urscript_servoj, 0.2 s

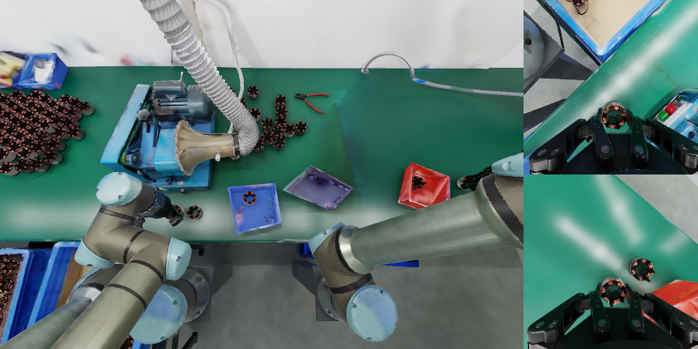R joints 23 -61 98 -127 -90 -102, 367 -767 49, 0 1 -100, -58 81 1, 49. L joints 73 -112 153 -131 -90 29, 262 312 50, 0 0 -100, 70 71 0, 49. Camera 150 6 788, 32 0 -95, 0 -100 0
servoj([0.3982, -1.0660, 1.7023, -2.2149, -1.5683, -1.7780]) # right
rq_move(112) # right
servoj([1.2825, -1.9613, 2.6669, -2.2826, -1.5789, 0.5096]) # left
rq_move(112) # left

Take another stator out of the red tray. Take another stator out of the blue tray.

servoj([0.3970, -1.0593, 1.7073, -2.2280, -1.5690, -1.7784]) # right
rq_move(153) # right
servoj([1.2829, -1.9412, 2.6751, -2.3092, -1.5784, 0.5095]) # left
rq_move(153) # left
